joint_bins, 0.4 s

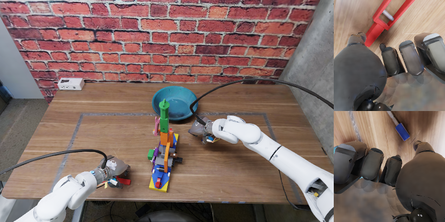R joints -11 -50 -60 -95 -57 16 29, 602 -144 50, 16 -21 -96, -81 -59 0, 36, tips -22 -133 248, -19 -179 249, -3 -137 150, 18 -140 143, 34 -151 127. L joints 79 69 14 -132 47 16 -15, 397 203 31, 0 0 -100, 99 -14 0, 37, tips -47 143 238, -46 187 238, -19 146 142, 0 150 131, 19 159 122. Camera 41 8 890, 66 1 -75, 2 -100 0

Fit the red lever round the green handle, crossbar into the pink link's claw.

128 128 128 128 128 128 128 96 128 128 128 128 128 128 128 128 128 128 128 128 128 128 128 126 124 133 135 133 124 132 108 128 128 128 128 128 128 128 128 128 128 128 128 128 128 128
